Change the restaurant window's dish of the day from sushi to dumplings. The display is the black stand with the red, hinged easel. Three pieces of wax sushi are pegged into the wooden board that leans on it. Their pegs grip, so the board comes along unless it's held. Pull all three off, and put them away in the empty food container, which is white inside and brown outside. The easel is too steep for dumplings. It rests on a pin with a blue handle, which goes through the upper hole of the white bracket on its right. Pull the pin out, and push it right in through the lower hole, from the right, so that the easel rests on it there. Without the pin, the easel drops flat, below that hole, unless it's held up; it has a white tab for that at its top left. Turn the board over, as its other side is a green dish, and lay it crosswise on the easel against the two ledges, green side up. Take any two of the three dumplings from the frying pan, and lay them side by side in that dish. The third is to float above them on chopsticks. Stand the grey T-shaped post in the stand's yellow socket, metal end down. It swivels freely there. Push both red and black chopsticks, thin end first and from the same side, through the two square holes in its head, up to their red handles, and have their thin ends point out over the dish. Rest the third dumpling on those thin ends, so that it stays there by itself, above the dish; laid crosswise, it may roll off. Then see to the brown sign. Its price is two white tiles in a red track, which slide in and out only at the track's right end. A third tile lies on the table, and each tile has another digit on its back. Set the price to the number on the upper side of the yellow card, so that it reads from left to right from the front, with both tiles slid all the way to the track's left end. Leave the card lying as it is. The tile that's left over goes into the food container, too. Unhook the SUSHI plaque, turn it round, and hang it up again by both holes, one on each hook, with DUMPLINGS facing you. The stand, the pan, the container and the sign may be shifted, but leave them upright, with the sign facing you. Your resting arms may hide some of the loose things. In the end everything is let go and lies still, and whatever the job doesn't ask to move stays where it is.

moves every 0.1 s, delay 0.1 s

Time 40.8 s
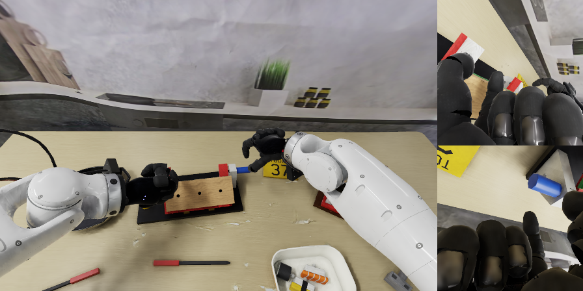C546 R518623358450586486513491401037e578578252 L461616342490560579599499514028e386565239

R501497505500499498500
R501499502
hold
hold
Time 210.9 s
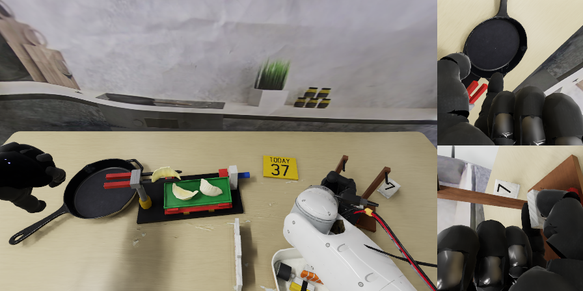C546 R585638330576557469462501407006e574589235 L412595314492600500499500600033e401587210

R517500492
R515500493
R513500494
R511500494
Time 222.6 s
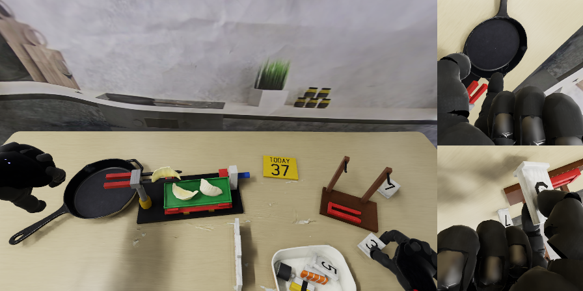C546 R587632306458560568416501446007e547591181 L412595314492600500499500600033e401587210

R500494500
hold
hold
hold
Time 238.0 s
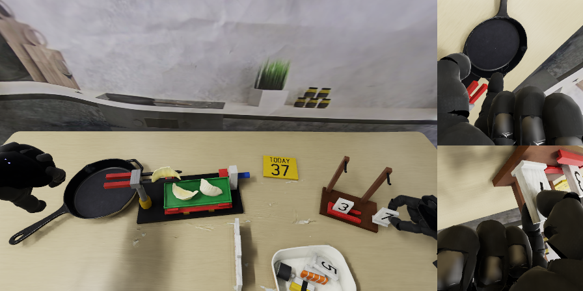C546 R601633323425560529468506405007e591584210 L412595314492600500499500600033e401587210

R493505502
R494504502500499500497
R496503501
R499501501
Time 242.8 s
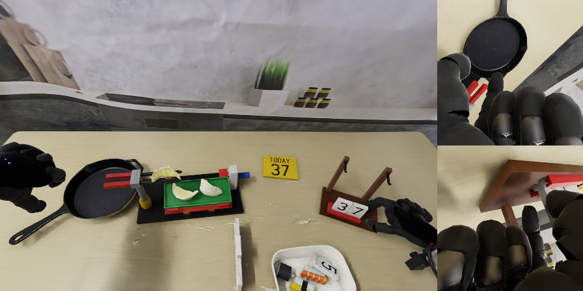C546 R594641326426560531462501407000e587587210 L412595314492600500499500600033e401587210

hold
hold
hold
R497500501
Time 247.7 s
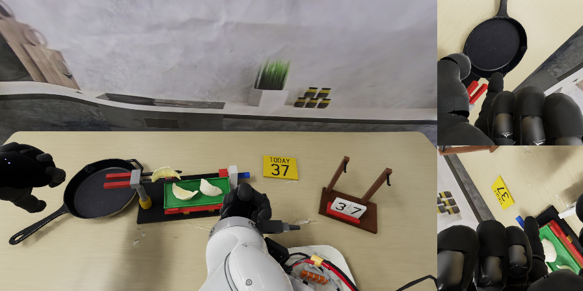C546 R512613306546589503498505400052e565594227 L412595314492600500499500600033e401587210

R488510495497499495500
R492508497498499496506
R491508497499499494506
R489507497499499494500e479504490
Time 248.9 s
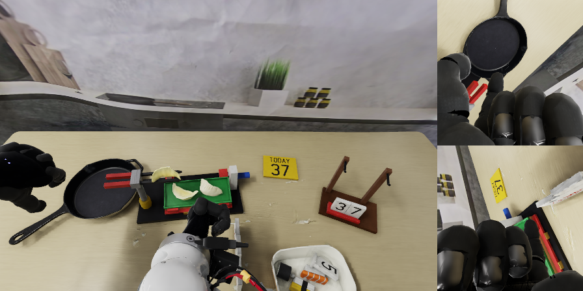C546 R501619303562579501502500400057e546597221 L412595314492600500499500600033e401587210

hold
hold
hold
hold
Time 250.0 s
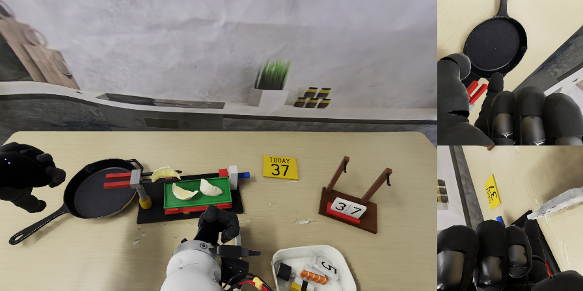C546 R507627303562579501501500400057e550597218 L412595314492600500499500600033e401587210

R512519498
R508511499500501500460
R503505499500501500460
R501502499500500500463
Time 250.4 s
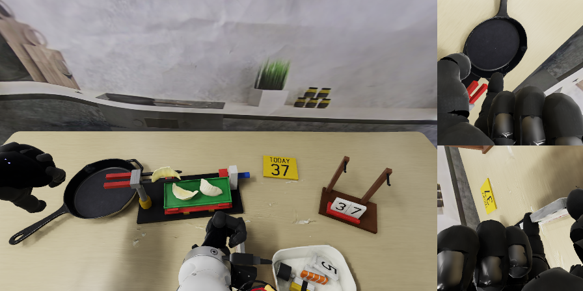C546 R509631303561579500500500400040e552597216 L412595314492600500499500600033e401587210

R501502499499500500463
R501502499499500500463
R501492499
R501482499
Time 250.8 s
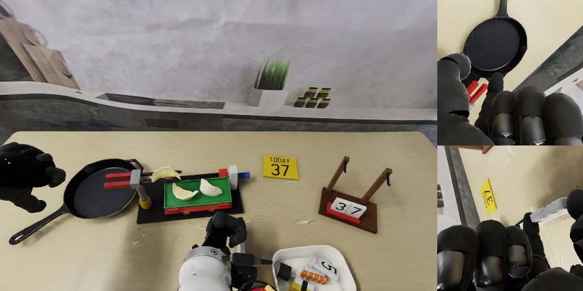C546 R510630302562579500500499400040e552597216 L412595314492600500499500600033e401587210

R500474501
R499473502
R499483502
R499493501e495500497
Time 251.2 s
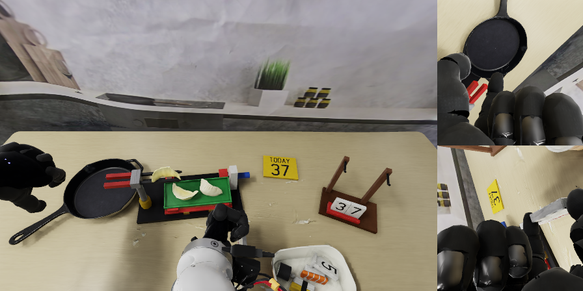C546 R510622303562579500500499400040e550597216 L412595314492600500499500600033e401587210

Re496500496
hold
hold
hold
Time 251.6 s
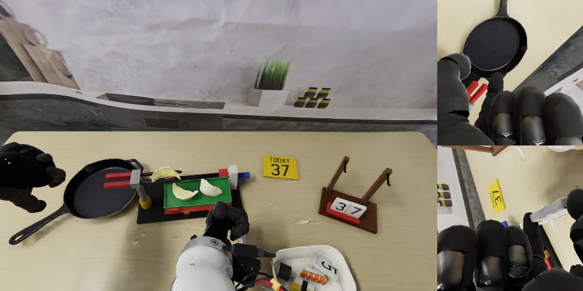C546 R510621303561579500501499400040e553597216 L412595314492600500499500600033e401587210

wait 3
R511493507501497500490
R522486515501493500490
R529482518501492500490
R519486513501496501490
R526481514501492501490
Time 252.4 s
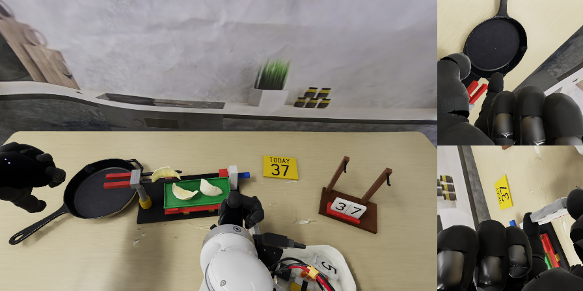C546 R519615308560580507512499401040e563596216 L412595314492600500499500600033e401587210

R537475519500485501490
R549468519501485501490
R547468514500484502490
R545471508500483501490
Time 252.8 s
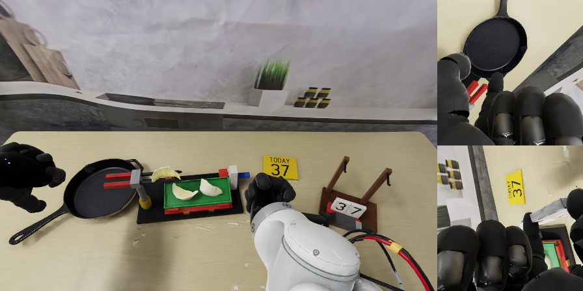C546 R533606314555582519535498406040e578591216 L412595314492600500499500600033e401587210

R544473505500483501490
R541476502499483501490
R542476502498484500490e558449492
R540480501498484500490e556440492
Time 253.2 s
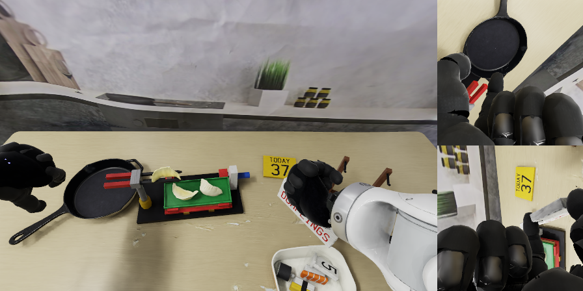C546 R547597314545584530559497420040e599577212 L412595314492600500499500600033e401587210

R541482503499484499490
R528491501499491499490
R529498504500491499490
R532502506501485501490e521455493
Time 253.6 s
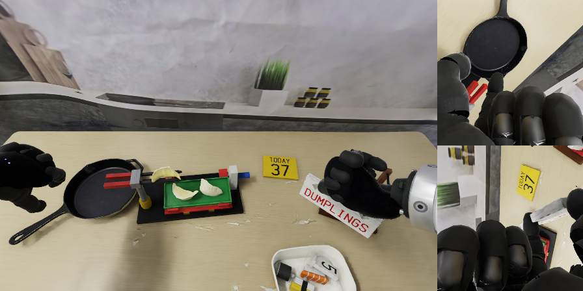C546 R558592315537584539575498434040e614558210 L412595314492600500499500600033e401587210

R530502506500492499490e516464497
R527511507501493498490
R526517510504488500490
R529518511503491499490
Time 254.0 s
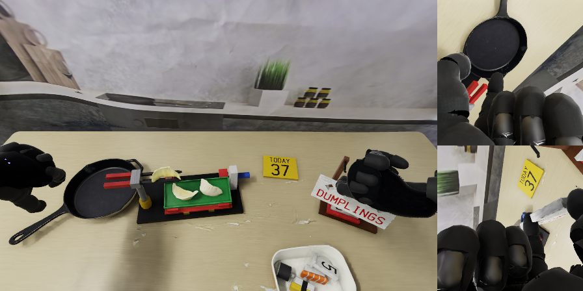C546 R570595319529582550586500449040e618547210 L412595314492600500499500600033e401587210

R525517510502493499490
R520515511502494499490
R519513511502495499490
R514510509502496499490
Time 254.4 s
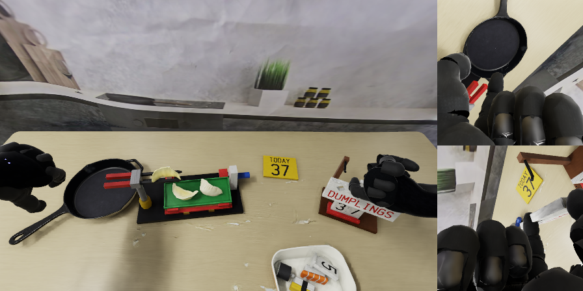C546 R577600323525580555591501458040e619545212 L412595314492600500499500600033e401587210

R511507507501498500490
R507504507
R506502508
R505501508
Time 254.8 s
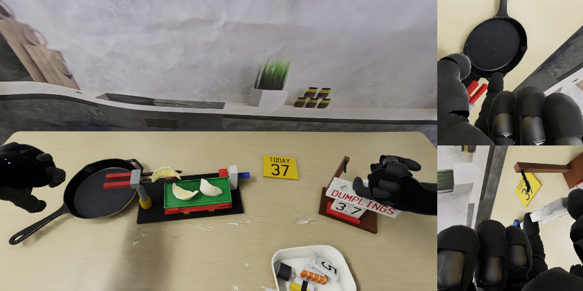C546 R580602326524579556592501460040e618547215 L412595314492600500499500600033e401587210

R504502508
R504502508
R504501507501500500490
R504500505
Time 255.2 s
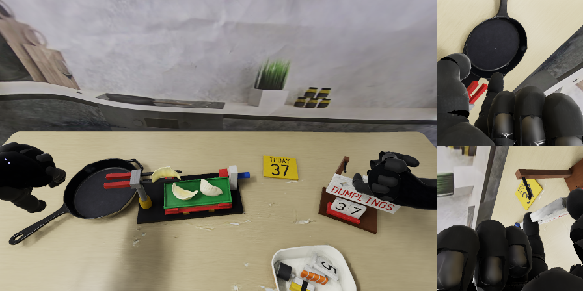C546 R581603329524579556592501460040e617550217 L412595314492600500499500600033e401587210

R502500502
hold
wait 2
R503501507499499500490
R505501513
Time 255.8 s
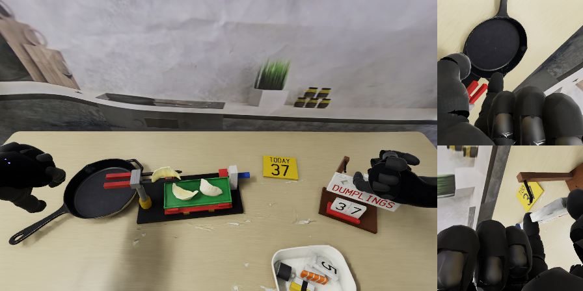C546 R582603329523579556592501461040e617551219 L412595314492600500499500600033e401587210

R506499516
R506500515499500501490
R506502513
R506502512
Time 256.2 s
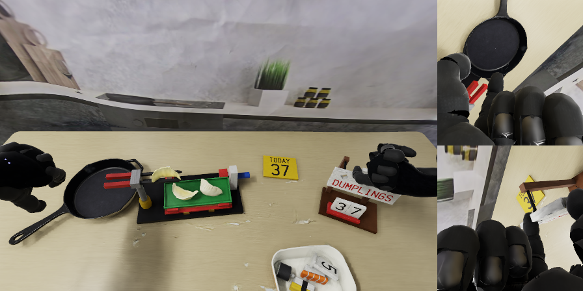C546 R584604335522580555592501461040e614555224 L412595314492600500499500600033e401587210

R505502510
R504501509
R504501508
R503501505
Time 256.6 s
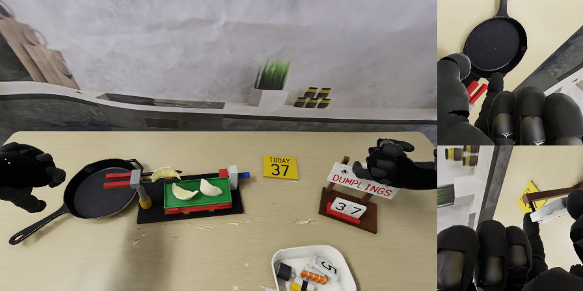C546 R586604339522580555592501461040e613557227 L412595314492600500499500600033e401587210

R502502505
R502503505
R502504506
R502502504500500500521
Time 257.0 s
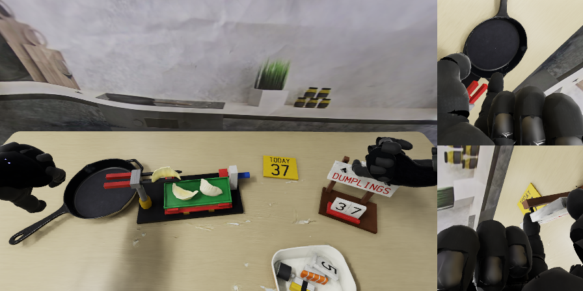C546 R586606341522580555592501461040e612557229 L412595314492600500499500600033e401587210

R501500502500500500521
R500500500500500500514
hold
R500502499
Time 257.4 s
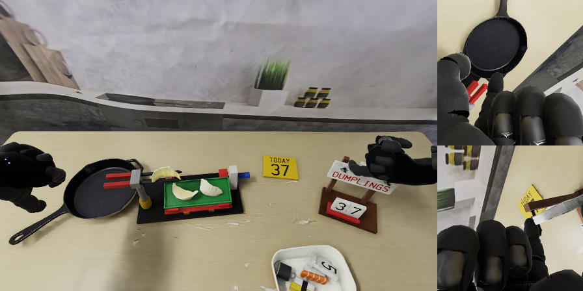C546 R586605341522580556592501461054e612557230 L412595314492600500499500600033e401587210

R501502499
R501502499
R500502499
R500502499
R501502499
R501502499
R500502499
R500502499
R501502499
R501502499
R500502499
R500502499
R501502499
R501502499
R500502499
R500502499
R501502499
R501502499
R500502499
R500502499
R501502499
R501502499
R500502499
R500502499
R501502499
R501502499
R500502499
R500488496
R499475493
R509472487
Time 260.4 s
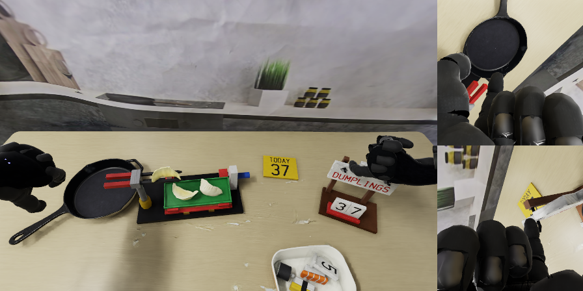C546 R587599339522581555592501461055e614554227 L412595314492600500499500600033e401587210

R517479479
R516488482
R516492481
R519493478
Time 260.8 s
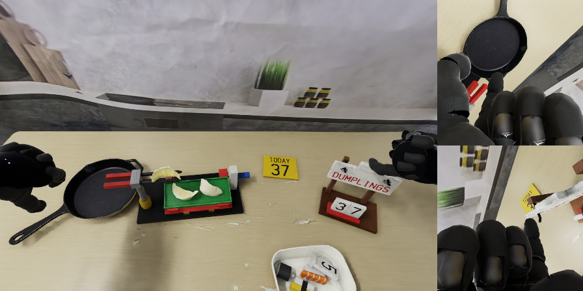C546 R592594332522580556592502461055e618547221 L412595314492600500499500600033e401587210

R521495479
R512498487
R509499489e505470495
R509497489e505448502
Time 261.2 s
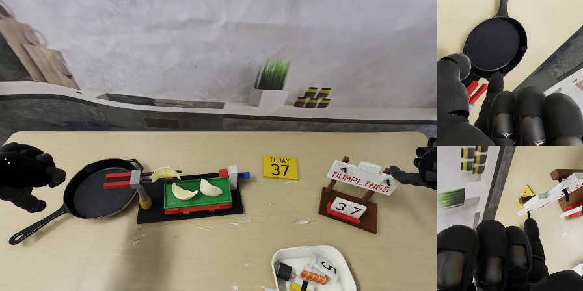C546 R598592326521580556592503461055e621534217 L412595314492600500499500600033e401587210

R512500488
R511503488e498456507
R507501492e497466507
R505503492
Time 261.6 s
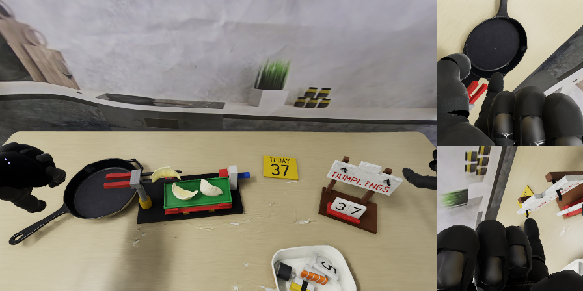C546 R602591323522580556592502461055e621519218 L412595314492600500499500600033e401587210

R505501493
R505499494
R505498495
R504498496
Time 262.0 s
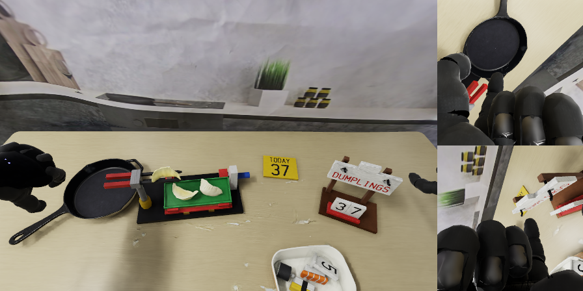C546 R604591320522580555592501461055e620514219 L412595314492600500499500600033e401587210

R502499498
hold
hold
hold
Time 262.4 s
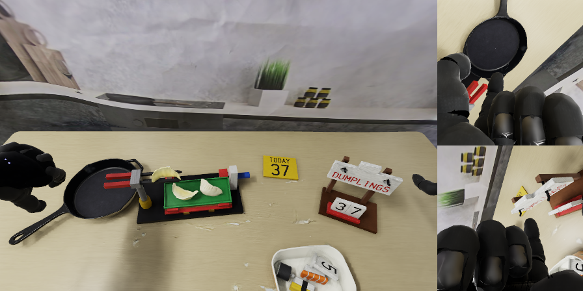C546 R605591320523580555592501461055e620513219 L412595314492600500499500600033e401587210

hold
hold
hold
hold
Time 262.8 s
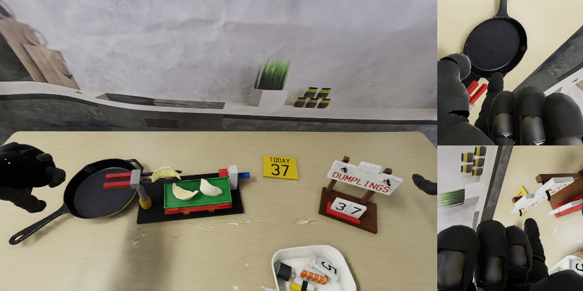C546 R605591320522580555592501461055e620513219 L412595314492600500499500600033e401587210

hold
hold
hold
hold
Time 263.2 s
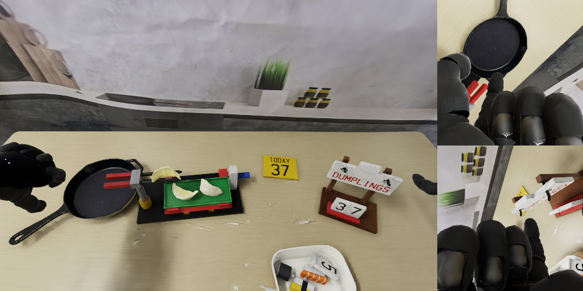C546 R605590320522580555592501461055e620513219 L412595314492600500499500600033e401587210

hold
hold
hold
hold
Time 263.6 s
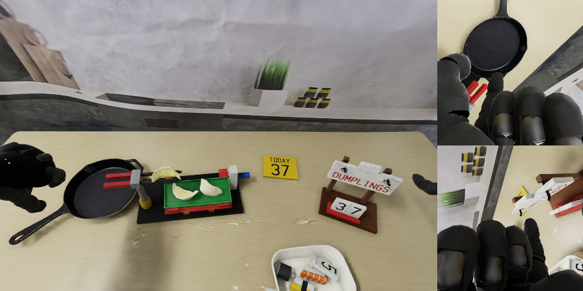C546 R605590320522580555592501461055e620513219 L412595314492600500499500600033e401587210

done
